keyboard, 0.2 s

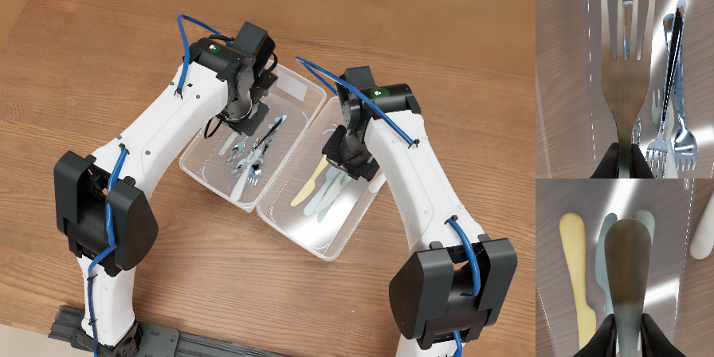R 160 660 232, 3 100 -1, 83 -3 -56, 16. L -53 643 325, 3 99 16, 84 6 -54, 8. Camera 748, 0 95 30, 100 0 0

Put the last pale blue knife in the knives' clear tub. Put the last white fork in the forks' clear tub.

R> a1 f12 x16 L> d3 f15 s1 x8
